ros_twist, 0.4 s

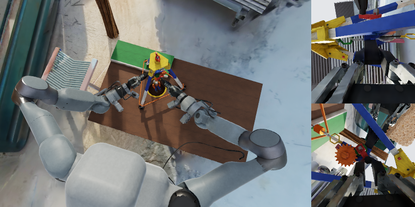R 504 -1 431, 49 86 -16, -41 39 83, 13. L 519 89 417, 78 -62 7, 11 2 -99, 24. Camera 115 -83 1541, 23 7 -97, 30 -95 0

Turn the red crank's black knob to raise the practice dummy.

right_twist: {linear: {x: -0.013, y: 0.015, z: 0.000}, angular: {x: 0.00, y: 0.00, z: 0.00}}
right_gripper: {position: 0.000}
left_twist: {linear: {x: 0.000, y: 0.000, z: 0.000}, angular: {x: 0.00, y: 0.00, z: 0.00}}
left_gripper: {position: 0.000}
